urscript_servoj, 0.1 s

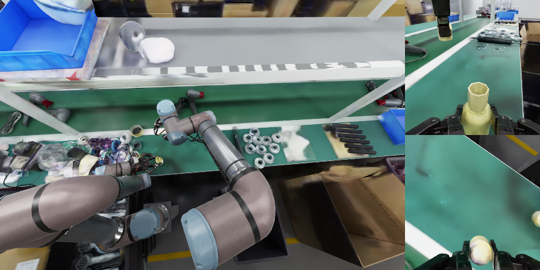R joints 109 -82 108 -114 -90 -16, 439 79 155, -1 0 -100, -57 82 0, 30. L joints 104 -74 154 -178 -149 -100, 322 195 71, 30 -80 -51, -94 -34 0, 40. Camera 75 -23 973, 41 -8 -91, -9 -100 4
servoj([1.8960, -1.4396, 1.8767, -1.9932, -1.5723, -0.2745]) # right
rq_move(167) # right
servoj([1.8198, -1.2989, 2.6819, -3.1144, -2.6019, -1.7470]) # left
rq_move(139) # left

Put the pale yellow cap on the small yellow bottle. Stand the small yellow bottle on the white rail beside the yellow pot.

servoj([1.8944, -1.4404, 1.8782, -1.9947, -1.5722, -0.2751]) # right
rq_move(255) # right
servoj([1.5526, -1.1134, 2.5199, -3.4224, -2.5434, -2.0837]) # left
rq_move(253) # left
